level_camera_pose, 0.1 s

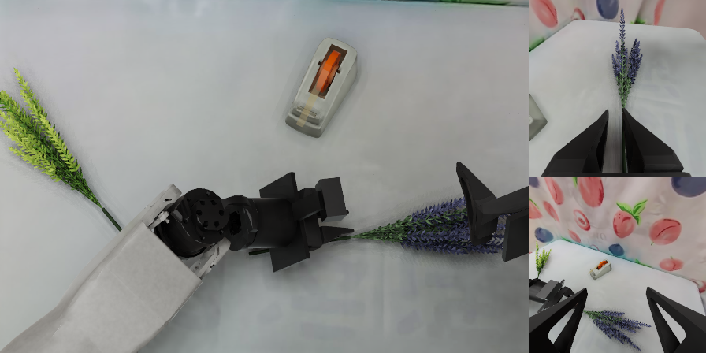R 239 762 263, -34 40 85, 93 0 37, 89. L 93 961 248, 82 56 14, 16 2 -99, 22. Camera 1001, 0 95 30, 100 0 0
R560691316466540585593500537089 L523740312582556514516502401022

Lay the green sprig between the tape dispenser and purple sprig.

L517738311580553527531501405028
